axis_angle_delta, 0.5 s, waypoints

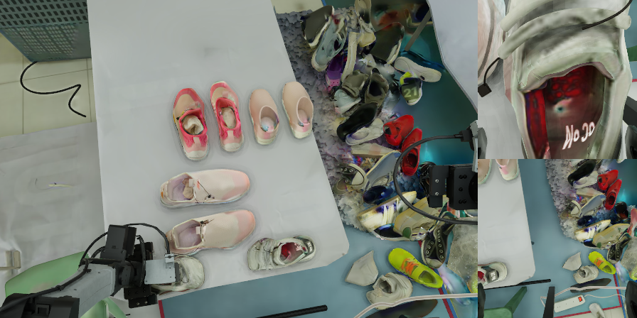R 276 -352 419, 47 0 -88, -1 -100 -1, 98. L 185 241 49, 4 -26 -97, -100 -9 -2, 95. Camera 98 32 1052, 35 -3 -93, -7 -100 0

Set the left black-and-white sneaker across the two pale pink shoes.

right position: 0.0 0.0 0.0; rotation: -0.09 -0.98 -0.17 0.1
left position: -0.5 -0.4 -1.3; rotation: 0.14 0.98 0.12 1.7; gripper: 9.5
